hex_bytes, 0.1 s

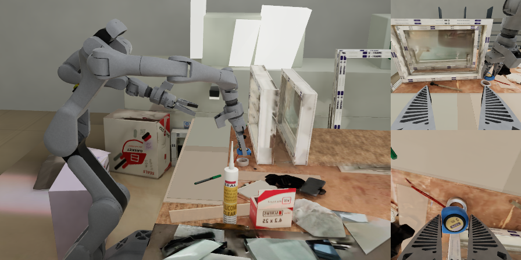R 227 766 1818, 25 97 2, -11 1 99, 64. L -2 633 2035, 93 35 -9, -10 1 -99, 119. Camera 840, 0 34 94, 100 0 0

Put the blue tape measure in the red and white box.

8077FC8118008008008B980080080080080080001C
